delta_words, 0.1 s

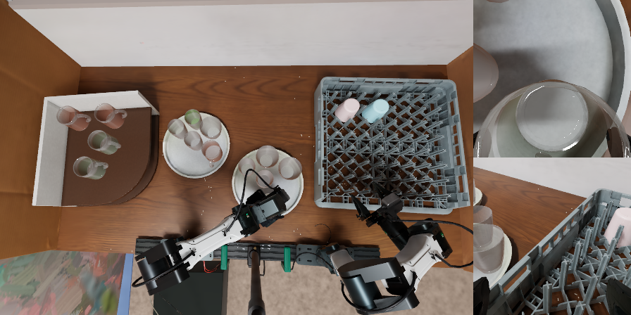R 343 835 58, -47 25 84, 87 0 49, 72. L 54 966 26, 32 92 24, 59 0 -81, 71. Camera 1042, -6 98 20, 100 6 0

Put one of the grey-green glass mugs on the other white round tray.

R right 0 open 1 L right 2 up 5 away 1 tipaway 0 open 12
